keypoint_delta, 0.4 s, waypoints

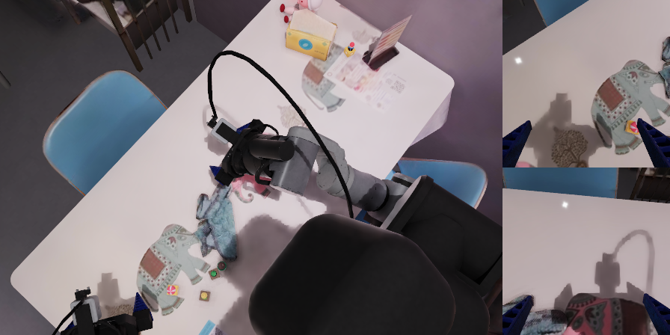R -66 967 337, -58 73 36, 52 -1 85, 103. L -286 910 -16, -19 73 65, 97 3 24, 103. Camera 1115, 0 96 29, 100 0 0

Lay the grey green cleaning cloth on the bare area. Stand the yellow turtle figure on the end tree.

R517444454556542463556545463 L513512474555521438548529510
